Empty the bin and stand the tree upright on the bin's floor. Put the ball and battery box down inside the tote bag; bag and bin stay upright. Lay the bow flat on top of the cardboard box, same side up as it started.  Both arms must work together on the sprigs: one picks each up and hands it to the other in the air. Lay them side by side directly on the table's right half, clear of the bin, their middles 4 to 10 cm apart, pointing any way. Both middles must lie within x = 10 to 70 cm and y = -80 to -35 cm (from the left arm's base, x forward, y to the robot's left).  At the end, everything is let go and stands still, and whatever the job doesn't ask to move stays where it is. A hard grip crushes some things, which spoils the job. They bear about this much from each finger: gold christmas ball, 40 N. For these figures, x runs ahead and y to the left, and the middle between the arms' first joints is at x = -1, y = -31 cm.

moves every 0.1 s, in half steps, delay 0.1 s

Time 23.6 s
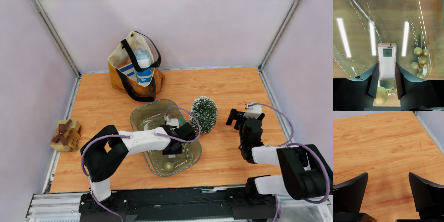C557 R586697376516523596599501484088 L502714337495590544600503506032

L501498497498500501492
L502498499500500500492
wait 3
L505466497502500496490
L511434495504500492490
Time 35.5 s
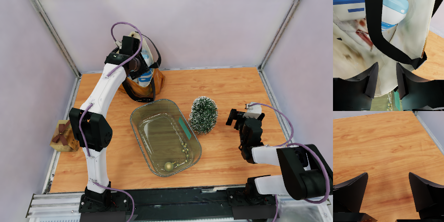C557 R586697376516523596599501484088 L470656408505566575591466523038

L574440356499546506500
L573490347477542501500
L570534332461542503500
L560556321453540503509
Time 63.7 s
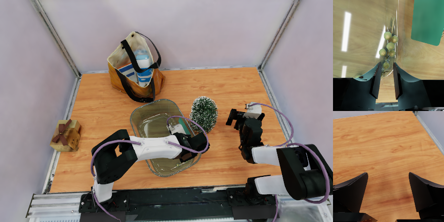C557 R586697376516523596599501484088 L520713332503588548591478536025

L496508498499500503475
L496508498499500503475
L498506497498500501485
L499504498498500501489
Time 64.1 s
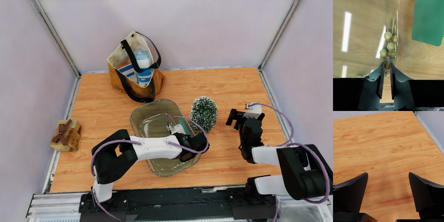C557 R586697376516523596599501484088 L520714332502588548591478536013

L499504498498500501489
L499504498498500501489
L498504497
L499504498
L499504498
L499504498
L499504498
L499504498
L499504498
L499504498
L499504498
L499504498
L499504498
L499504498
L499504498
R491492511501494512500 L507470496501500497490
R482484520502486525500 L514436493503500493490
R469480533501476545500 L487408480502500496490
R459476542500470560500 L460382469
R447470546498462572500 L438356498509498477490
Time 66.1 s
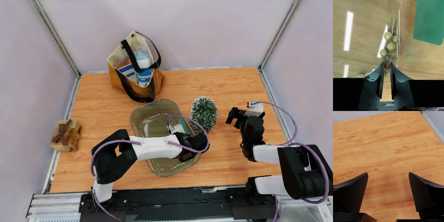C557 R585695379507523597598515489088 L518711330500589546592481536013

R435472544494458577500 L425340529514500459490
R431478537488454578480 L423346572518500449490
R428478532485452581480 L430354608525500444490
R429472527482452580483 L467346629535508445490
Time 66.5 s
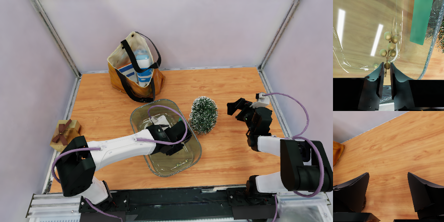C557 R579690387484522596588547504069 L503691338513585551584463540013

R429468524479452579500 L494334634543516446490
R432462522475452577500 L524336639545524453490
R434460520472452577500 L543332645547530456490
R439462517467452576500 L576330644547536456490
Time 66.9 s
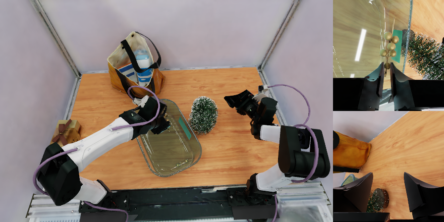C557 R571685393458519589564576513067 L498677359530574560576444533013

R441462513463450573500 L598344637546542457490
R442462510459450571500 L626360618537546451490
R443460509457450568500 L643366604528546442490
R443460505453448566500 L654378584511540427490
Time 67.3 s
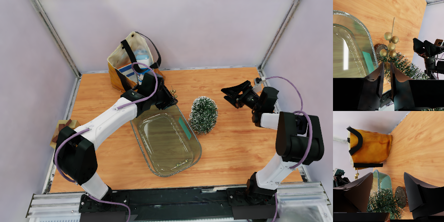C557 R564679398436514575533594511067 L511667380551562560568429515013

R442460503448448562500 L654390570496536418490
R446460503443446558500 L631406551475524413490
R449458503440446555500 L614414536461516413490
R452464501442448546500 L588414520455510422490
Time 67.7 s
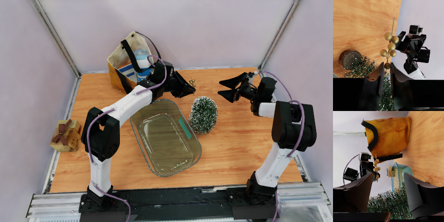C557 R558673402419507558505600495067 L529668392574550546545413521013

R457470498443452541500 L574406513457508430490
R467476494451458531500 L558398507467506440490
R473480492458464524500 L547398505474504447490
R480484492471472517500 L534402501486504458490
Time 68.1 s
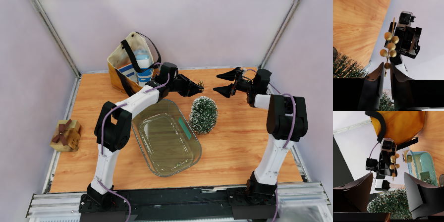C557 R553669404409503540492596474067 L537670395584542535524414545013

R483488492477478513500 L529406500494504466490
R488494493486486507500 L522406500504504473490
R491498494491490504500 L518408498509504477490
R496498498494496502500 L514428495509502484490
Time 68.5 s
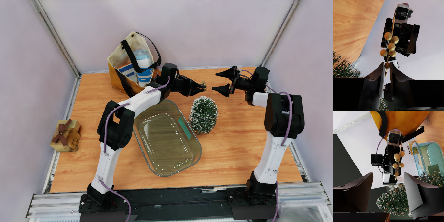C557 R552668404406501534489593466067 L539669395587538532518417553013

R500500500498500501500 L511452495506500491490
L511454495507500493490
L509454496507500493490
L509454496507500493490
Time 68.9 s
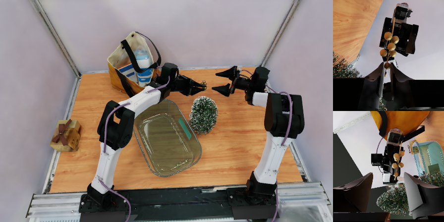C557 R552667404406501534489594467067 L539669395587538532517417553013

L508454497507500493490
L509454496507500493490
L508454497507500493490
L509454496507500493490
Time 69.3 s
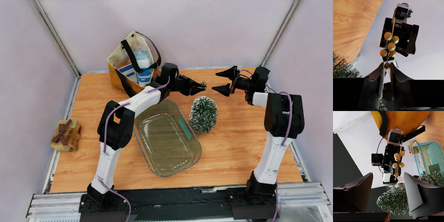C557 R552667404406501534489594466067 L539669395587538532517417553013

L508452497507500493490
L508452497507500493490
L508452497507500493490
L509452496507500493490
L509452496507500493490
L508454497508500494490
L504454499510500493490
L504454499510500493490
L504454499508500494490
L506454498508500494490
L506454498508500494490
L506452498510500493490
L504452499510500493490
L504452499510500493490
L500500500500500500490
hold
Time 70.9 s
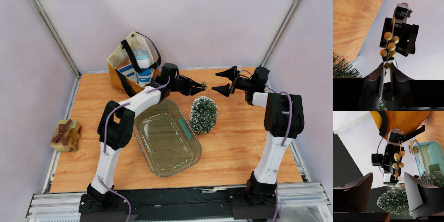C557 R552667404406501534489593466067 L539669395587538532517418554013

hold
L502492496
L504482495
L502480496
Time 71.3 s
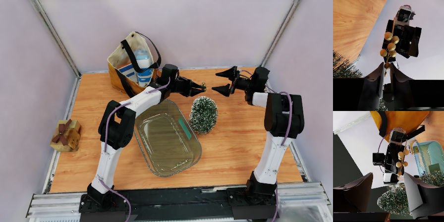C557 R552668404406501534489593465067 L539671395586540531518419556013

L502480496
L502486499
L500494500502500499490
L500500500
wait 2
L503494501
L503492501
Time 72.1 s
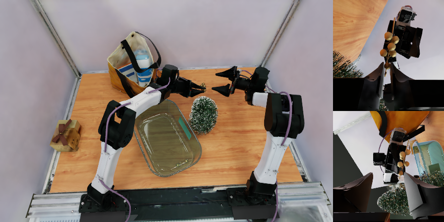C557 R552668404406501534489593465067 L539672395586540531518419556013

L503492501
L503492501
L503492501
L501492502
L501492502
L501494502
L501494502
L501494502
L501494502
L501494502
L501494502
L501494502
L500494500
L500496500
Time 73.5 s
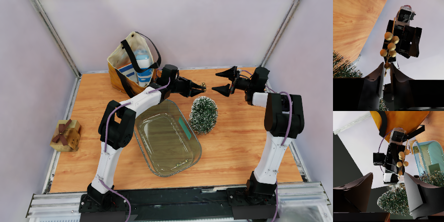C557 R552668404406501534489593465067 L539672395586540531518419555013

hold
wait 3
R493514504
R486530507
R475550512
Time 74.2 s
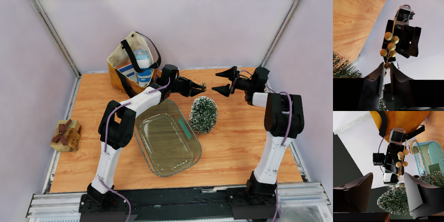C557 R552668404406501534489593465067 L539672395587539531517418555013

R468556514
R476540514
R474516515509504499500 L500500500
R475498517511504498500
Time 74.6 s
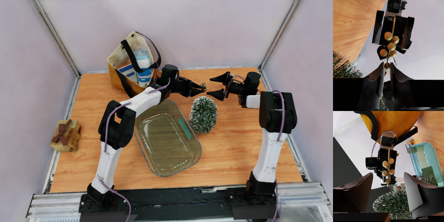C557 R547678405405502532489591461067 L539672395586539531517418555013

R472490519511504498500
R475490520509504499500
R479490522509504499500
R484486523510504500500
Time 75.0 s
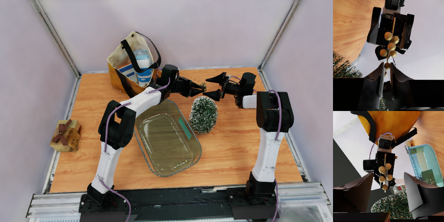C557 R542679405405503532490591461067 L539672395586539531517418555013

R487482523512504499500
R486480522512504499500
R483480521512504499500
R488480518510504500500
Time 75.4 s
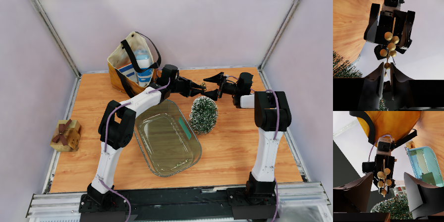C557 R540680407405503532490592461067 L539672395586539531517418555013

R492482517509504499500
R498482516509504499500
R503480515510502500500
R503480515510502500500
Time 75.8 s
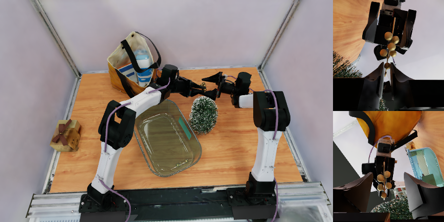C557 R538680407406503533490591461067 L539672395586539531517418555013

R503480515510502500500
R502482513510502500500
R502480513510502500500
R503480512512502499500
R502478511512502499500
R502478511512502499500
R502478511512502499500
R502478511512502499500
R502478511512502499500
R503478512512502499500
R502478511512502499500
R502480511510502500500
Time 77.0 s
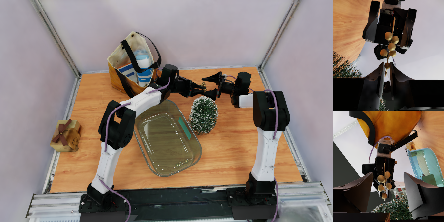C557 R538679408406503533489592461067 L539672395586539531517418555013

R501484509509502499500
R501484509509502499500
R501484509509502499500
R501484509509502499500
R501484509509502499500
R503486508509502499500
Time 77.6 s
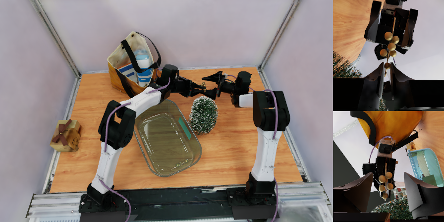C557 R538679408406502533489592462067 L539672395586539531517418555013

R502490503506502498500
R501494502
R503496501
R503494501
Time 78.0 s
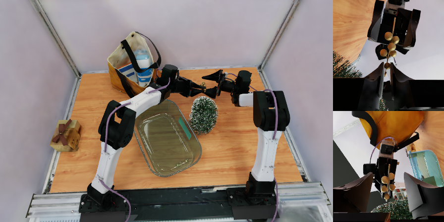C557 R538678409406502534489593464067 L539672395586539531517418555013

R502494499
R502494499
R502494499
R502494499
R502494499
R502494499
R502494499
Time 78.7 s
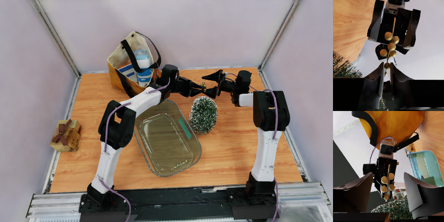C557 R538678409406502534490593464067 L539672395586539531517418555013

R502494499
R502494499
R502494499501500502460
R502494499501500502460
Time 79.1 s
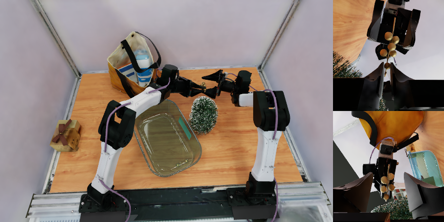C557 R538678409406503534490593464055 L539672395586539531517418555013

R502494499501500502460
R502494499501500502472
R502494499501500502474
R499494498501500502475
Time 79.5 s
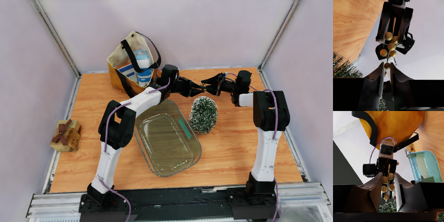C557 R538678409406502534490593465026 L539672395586539531517418555013

R499494498501500502475
R499494498
R502494499
R502496499
R502496499
R499496498
R499496498
R499496498
R502496499
R502496499
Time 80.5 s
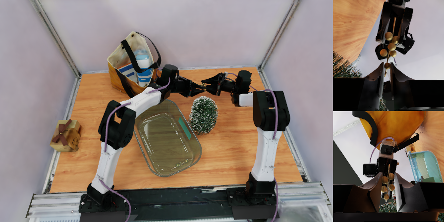C557 R539678409406502534490593465026 L539672395587539531517418555013

hold
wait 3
L500500500498500501519
L500502500498500501519
L500502500498500501517
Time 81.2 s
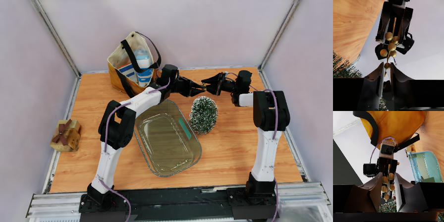C557 R539677409406501534489593466026 L539672395587539531517418555029

R499502498
R499504498
R499506498
R499506498
R516504492 L487492495504500502500
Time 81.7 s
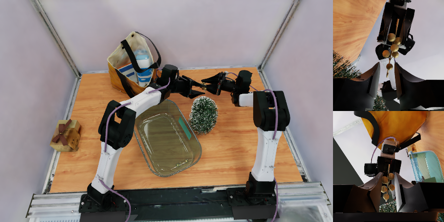C557 R539677409406501534488593466026 L539672395587539531517418555030

R532504486 L473482489509502503500
R564512476505508487490 L464466476535506513500
R591514470513516477490 L456442464558512521500
R604522468524526457490 L450412459581514527500
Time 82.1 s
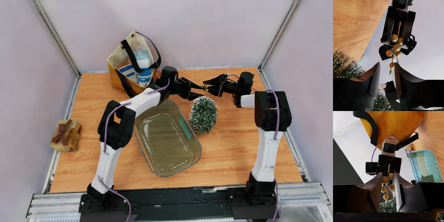C557 R545679407407504538490593465026 L537675392585543530524417551030

R600532469532530440490 L448394458595514533500
R585556469528528423490 L425400454596512539500
R580580468519524414490 L409420451594510545500
R576598463508518408490 L378446445582506550495
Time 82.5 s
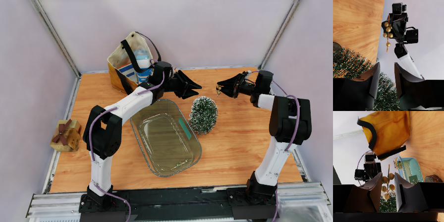C557 R560677404419520555513598483026 L529659384582540541539408511030

R579606456500512403490 L354462442572504553495
R584602453492506399490 L344490427561506555495
R587590453489500399490 L347508413555512557500
R585576454486492398490 L378538387549524561500
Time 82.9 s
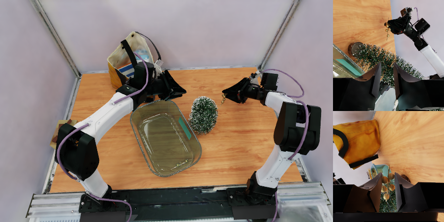C557 R569687400436547560546587482026 L510654375575542550556418485026

R586566456482486399490 L401560371544534565500
R584562453478482399490 L432580360538546566500
R582560449473478400490 L452594351534554569500
R575558447468472403490 L478600350529564567500
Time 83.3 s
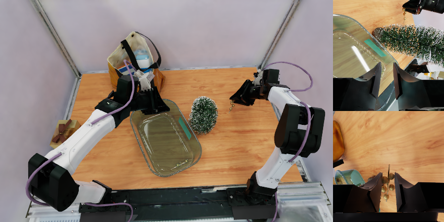C557 R582696396466576555583552479026 L495661353570554547571444457025

R573556448464468404490 L489604355526570567500
R576554451460466406490 L500602372521572563500
R575560454454466408490 L507602382517574561500
R571574452449464411490 L515598393512574560500
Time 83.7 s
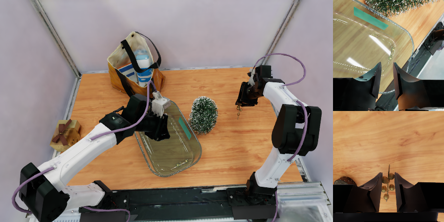C557 R589699393491588546597517486026 L498672334567568530564467431025

R571580452446464413490 L523598405507574560500
R556572457456472435490 L524592425505568557500
R544560468467480455490 L528570445506560549500
R530544477478486474490 L523552473509542530500
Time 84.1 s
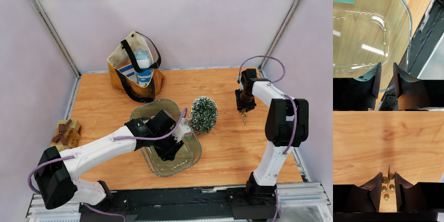C557 R596710389519593530598480500026 L504688317551586504538482409025

R523540480483490482490 L517546489508528519500
R515540480484492487490 L506536501507514510500
R511542478483492490490 L504526507508508504500
R510538479483494492490 L505516504507506503500
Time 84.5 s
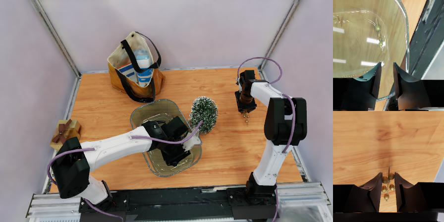C557 R598711389522593530597476501026 L506694316544590500530485406025

R507534478483494492490 L504512502507504503500
R507532478483494492490 L499514498505504504500
R507532478483494492490 L498512497505504504500
R507530478483494492490 L498512497
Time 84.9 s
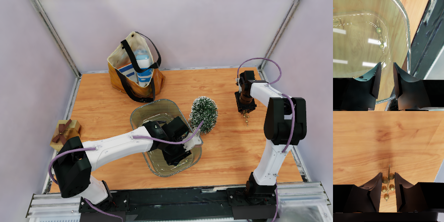C557 R598711389522593530597476501026 L507694316545589501529487405025

R507530478483494492490 L498512497
R507530478483494492490 L497512495
R507530478483494492490 L497512495
R506530477483494492490 L495512496
R505528479484494494490 L495512496
